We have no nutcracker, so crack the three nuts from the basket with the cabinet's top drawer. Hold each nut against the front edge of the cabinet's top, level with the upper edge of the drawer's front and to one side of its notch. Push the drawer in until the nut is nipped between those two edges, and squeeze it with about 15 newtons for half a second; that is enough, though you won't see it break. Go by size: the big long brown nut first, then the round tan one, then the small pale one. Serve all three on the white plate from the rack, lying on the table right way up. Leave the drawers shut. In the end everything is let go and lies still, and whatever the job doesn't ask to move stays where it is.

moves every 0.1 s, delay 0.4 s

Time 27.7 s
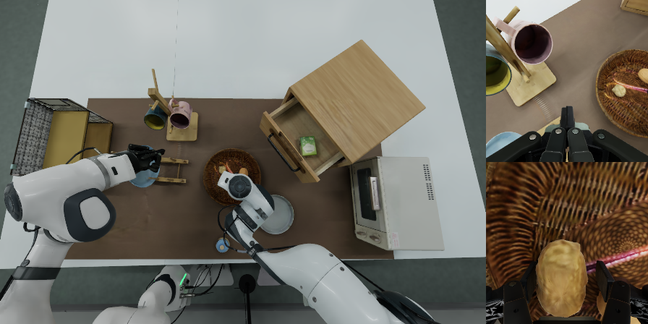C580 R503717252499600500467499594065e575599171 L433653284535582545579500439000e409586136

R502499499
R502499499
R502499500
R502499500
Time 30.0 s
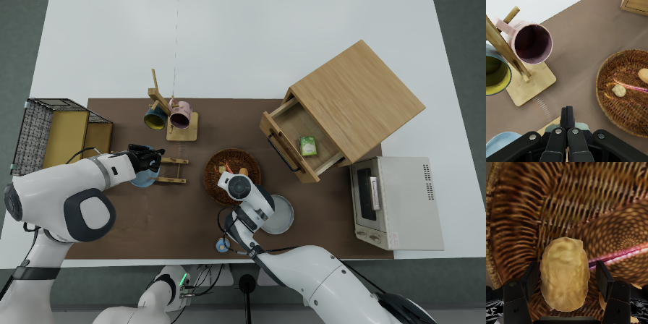C580 R504715251500600500468500595065e575598170 L433653284535582545580500439000e409586136

R500501499500501501460
R500500499500501501460
R500500499500500501460
R499500500500500501460
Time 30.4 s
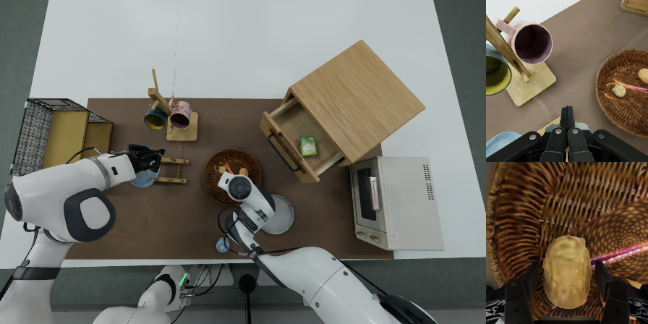C580 R504715251500600500468500595056e576598170 L433653284535582545580500439000e409586136

R499501500500500501460
R498501501
R498501501
R498501501
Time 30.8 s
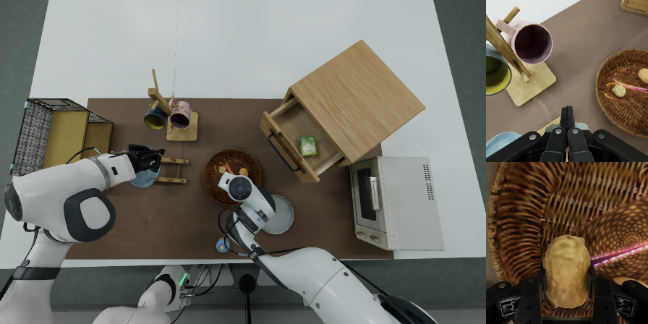C580 R505715250500600500469500595041e576598169 L433653284535582545580500439000e409586136

R498501501
R498486501
R498472501
R499455501500503501490
R502443499500505500490
R506438498500516500490
R510438497500525500490
R513445496500535500490
R516451495499542500490
